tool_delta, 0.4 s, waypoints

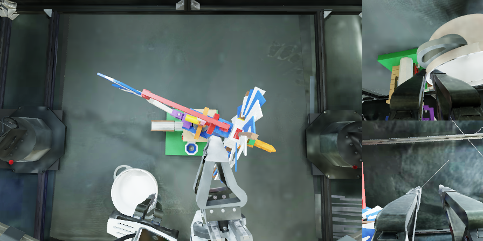R 37 279 -5, -12 -1 99, 3 -100 -1, 22. L -75 567 -142, 14 87 47, -96 1 27, 3. Camera 694, -2 100 9, 100 2 0

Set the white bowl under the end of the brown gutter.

R500500500500500500499 L462568517512500524497
